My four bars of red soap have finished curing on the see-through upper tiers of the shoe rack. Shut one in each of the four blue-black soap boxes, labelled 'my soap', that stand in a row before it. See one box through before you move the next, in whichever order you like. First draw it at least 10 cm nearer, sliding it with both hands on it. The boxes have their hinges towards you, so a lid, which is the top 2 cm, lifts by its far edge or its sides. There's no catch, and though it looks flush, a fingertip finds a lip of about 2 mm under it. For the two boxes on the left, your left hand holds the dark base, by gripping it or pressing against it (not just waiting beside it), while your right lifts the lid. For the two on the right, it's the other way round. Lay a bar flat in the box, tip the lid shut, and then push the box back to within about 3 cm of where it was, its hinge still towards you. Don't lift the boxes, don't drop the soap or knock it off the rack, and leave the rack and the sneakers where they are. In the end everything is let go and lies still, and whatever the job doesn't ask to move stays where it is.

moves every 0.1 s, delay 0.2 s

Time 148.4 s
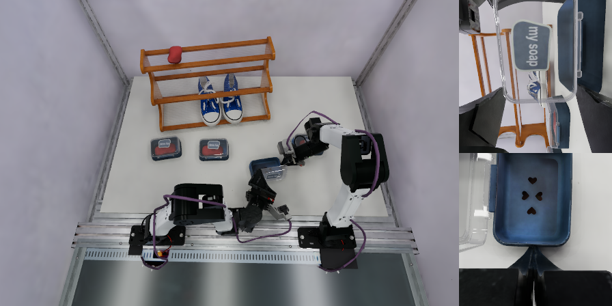C562 R547736359422561485479497598000 L525720343549506587500600493084

R504501503496502501500 L502499496502503500490
R504501503497502501500 L502500497
R504501504497502501500 L502500497
R503501504498502501500 L502500497
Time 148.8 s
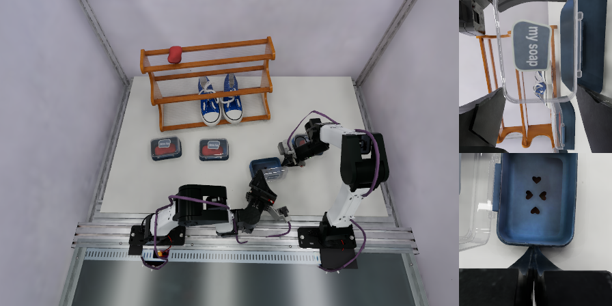C562 R547736359422561484478499598000 L526720343550505587497600496084

R502500505 L502500497
R501499505 L501500498
R500498505 L501500498
R500498505 L502500498
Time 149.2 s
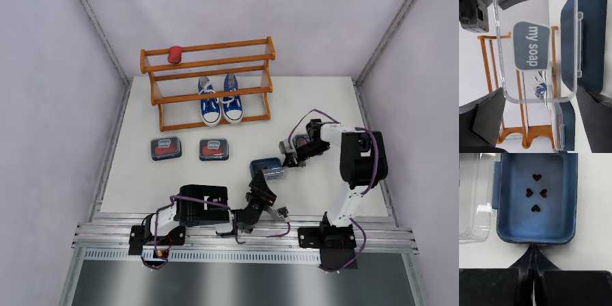C562 R548736358422559482480503598000 L526720342551504586498600497084

R500498505 L502500499
R500499505 L501500499
R499499504
R499499503
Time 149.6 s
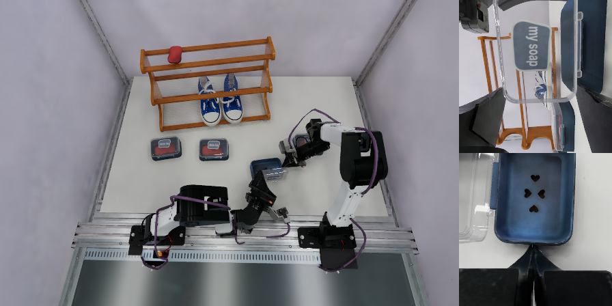C562 R548736359421559483480502598000 L526720342551504586498600497084

R499500502
R500499503
R500499502
hold
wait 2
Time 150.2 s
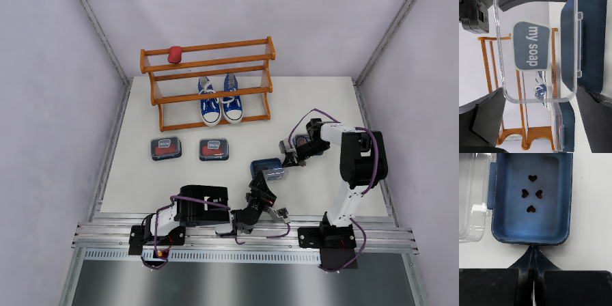C562 R548736359421560483480501598000 L526720342551504586498600497084

R504491499 L498500495500498500514
R507483497500499499500 L496501490499497500512
R507473496 L488496481498496498511
R507465495498500499500 L476492479497492497500
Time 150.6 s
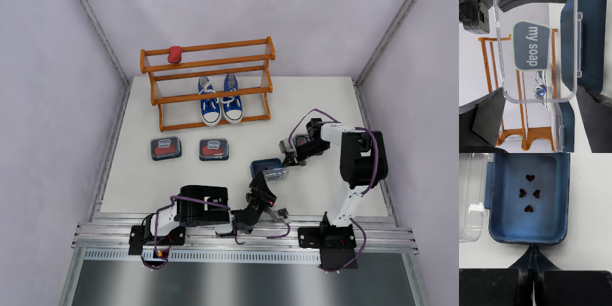C562 R548736360421559484479500598000 L527720340554504584499600497094

R505467495 L461500482492490505500
R503473496497501499500 L452506487488489512500
R502484494496501499500 L445510496483490516500
R502491492496501499500 L439516503480491519500
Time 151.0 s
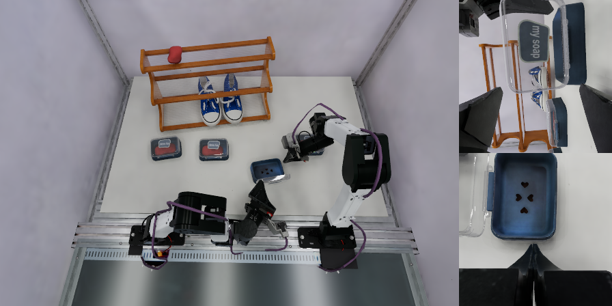C562 R549727362421560485479497598000 L524721330557510581497599490094

R502493492496501499500 L438509511479490516500
R502493493497501499500 L441499516479491512500
R502493493497501499500 L450485522485489501500
R502493493 L456477530490487493500
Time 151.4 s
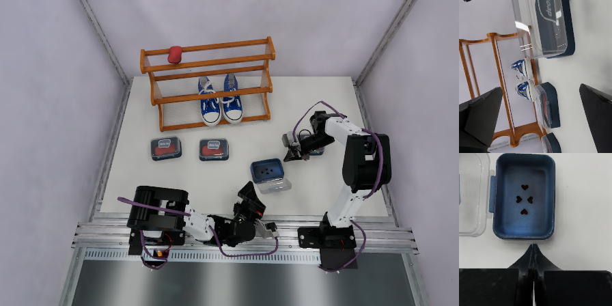C562 R549727361421559484479498598000 L514718328556530577491595470094

R502494494 L466489525496488496500
R502496496 L466491526497488497500
R502500497 L464487529498487496500
R502502499 L458480536497485493500
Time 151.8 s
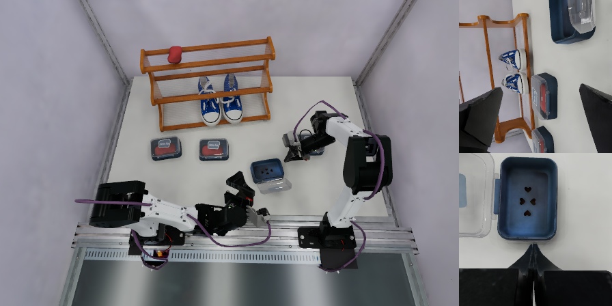C562 R549725360421559484479499598000 L508711333555532577504591459094

R501502500 L457473539497484490500
R501502500 L461471536497485489500
R501502501 L466472533497486489500
R501502501 L467472533496487489500
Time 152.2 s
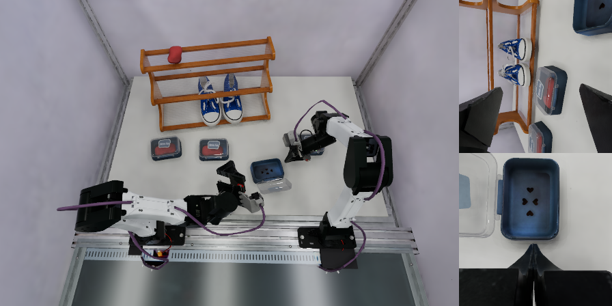C562 R549725360421559484480501598000 L500703343552528581521588457094

L467469534496486488500
L466465535496486486500
L466463534496486486500
L465466532496487486500
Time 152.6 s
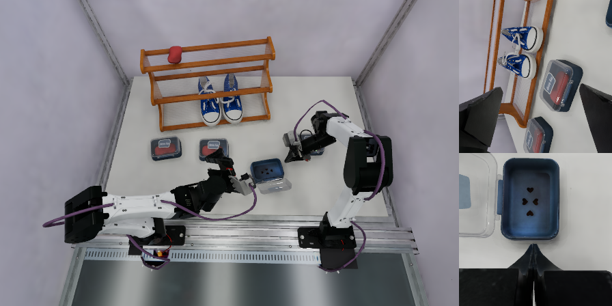C562 R549725360421559484480501598000 L493695351548525584536582455094

L464469531496487487500
L464470530495487487500
L464470530495487487500
L465471531494487487500
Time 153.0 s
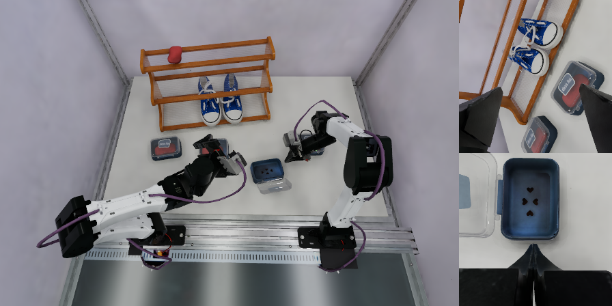C562 R549725360421559484480501598000 L485687361543522587552573456094

L465473531494487487500
L466476531493487487500
L467479531493487488500
L467480531492487488500
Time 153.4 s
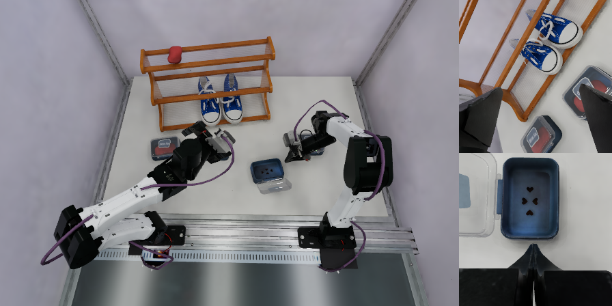C562 R550725360421559484480500598000 L477678370538520590566563458094

L466480530492487488500
L464477529492486487500
L463475528493486486500
L463476528493486486500
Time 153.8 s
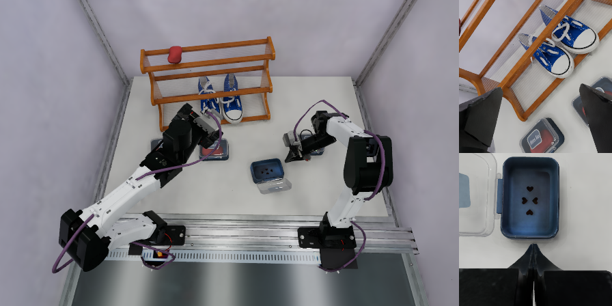C562 R550725360421560484480500598000 L470672379532521592577550462094

L462477528492486486500
L462478528492486487500
L462478527492486486500
L463479527492485486481
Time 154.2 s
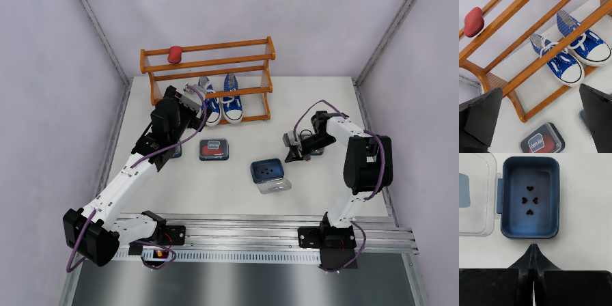C562 R550725360421560484480501598000 L463663389526522594587536468094

L463480527492485485481
L464482531492484485485
L464484533492484484500
L466488536492483484500
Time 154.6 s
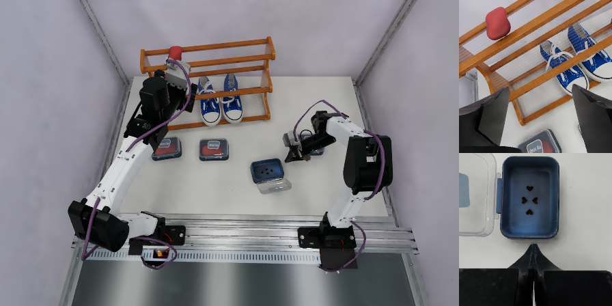C562 R550725360421560484480501598000 L456656399520523595595521475076

L468492537493482484500
L474496525494485489500
L475499523495485492500
L475499521497486494500
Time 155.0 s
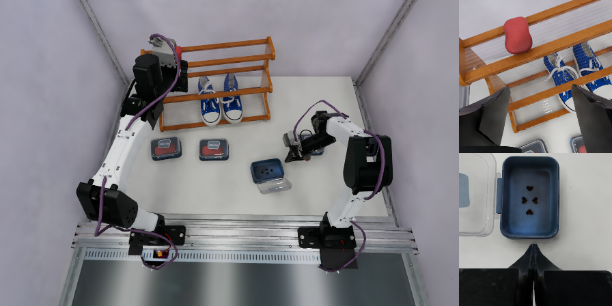C562 R550725360421560484480501598000 L451652411514525596599504484076

L473495523498485495500
L472496518499486497500
L473499515499487499500
L475499512499489502500
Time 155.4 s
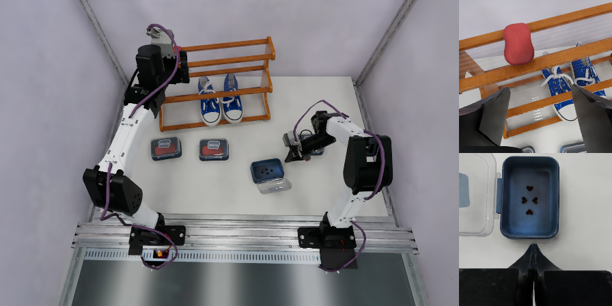C562 R550725360421560484480501598000 L452653417513527595599497488076

L476498512500490503500
L475498512500490504500
L475499510500490504500
L475497511501491504500
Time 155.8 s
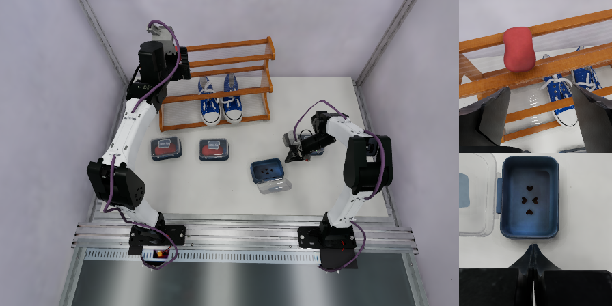C562 R550725360421560484480501598000 L452655420512529595599496489076

L475495511502491505500
L475494510502491505500
L475492508503491504500
L475490506503491504500
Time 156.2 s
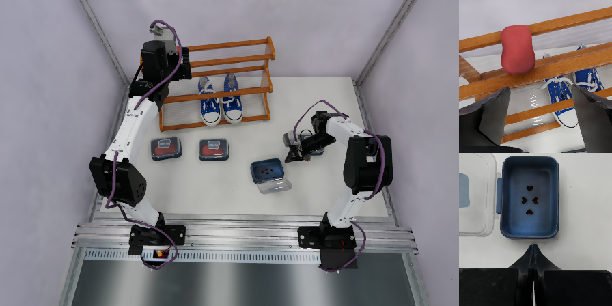C562 R550725360421560484480501598000 L452657423512530595599496489076

L474488505503491504500
L474488504503491504500
L474489504503491504500
L474490504502491504500
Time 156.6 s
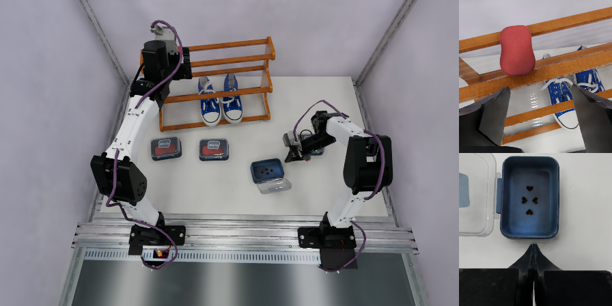C562 R550725360421560484480501598000 L453657423512530595599496489076

L476491503502492504500
L483494502501494504500
L492500500500497503500
L499503499
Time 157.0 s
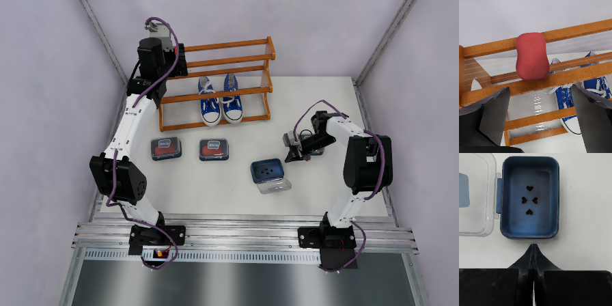C562 R550725360421560484480501598000 L447654425504527596600498496076

L501503499
L502503499
L503503499
L503503499
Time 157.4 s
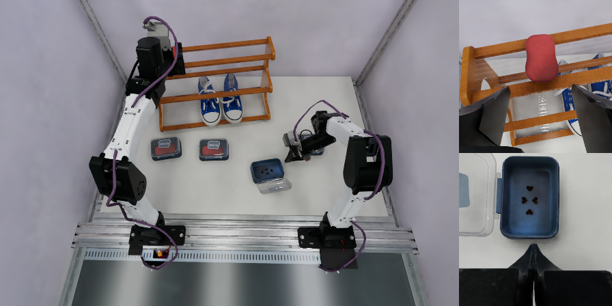C562 R550725360421560484480501598000 L445654425502527596600500497076

L503503499
L503503499
L503503499
L503503499
L502503499
L501503499
L501505506500497500500
L502507513500493500500
L503510521501493500500
L504508525501494499500
L503499520504496498500
L501489517506497497500
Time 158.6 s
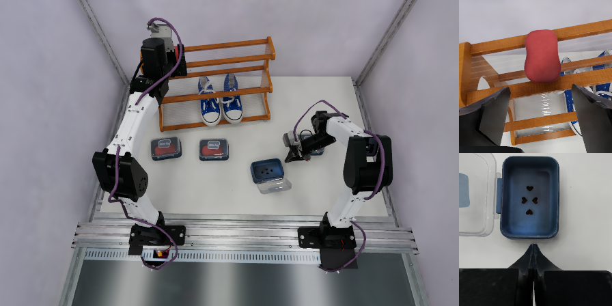C562 R550725360421560484480501598000 L446661428499532595600503500076

L500488514506498498500
L500488516506499497500
L500489514505499497500
L499491512505499498500
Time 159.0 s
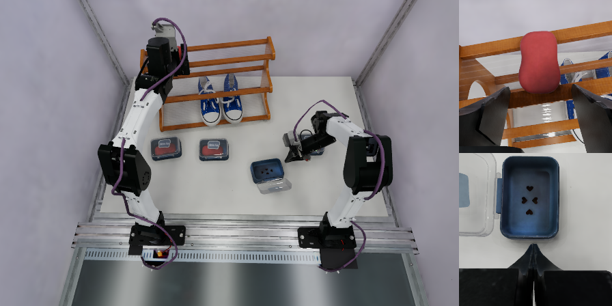C562 R550725360421560484480501598000 L447662432498531595600502501076

L501493510504500498500
L500495511503500498500
L499498511502500498500
L498498510
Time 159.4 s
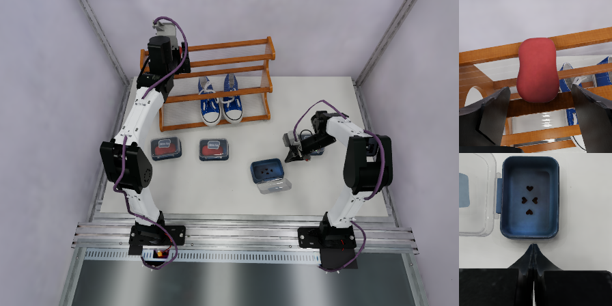C562 R550725360421560484480501598000 L447662434498530595600502501076

L498497507
L497496505
L497496505
L497496505
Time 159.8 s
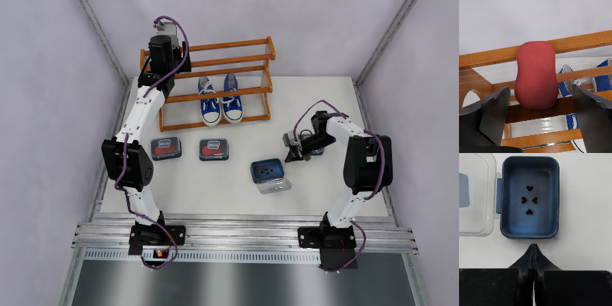C562 R550725360421560484480501598000 L447662435498530596600502501076

L497496505
L497496504
L497495502
L498495501
L500495500
